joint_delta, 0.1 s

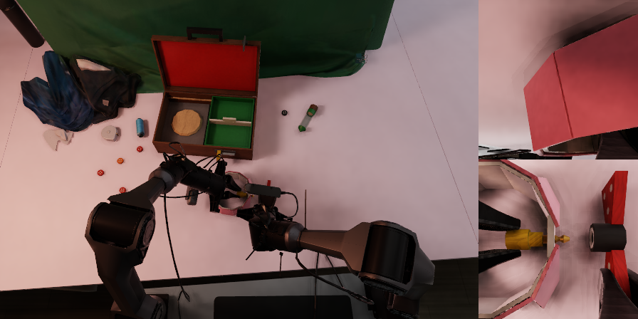R joints 67 111 -63 -39 47 105, 239 -15 26, 47 -12 -88, -23 -97 1, 9. L joints -14 112 -58 -56 49 -50, 295 66 29, -6 -64 -77, 98 -20 9, 16. Camera -2 56 903, 42 -1 -91, -7 -100 -2

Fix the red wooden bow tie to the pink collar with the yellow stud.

R505516475504508491491 L500500500500500500484
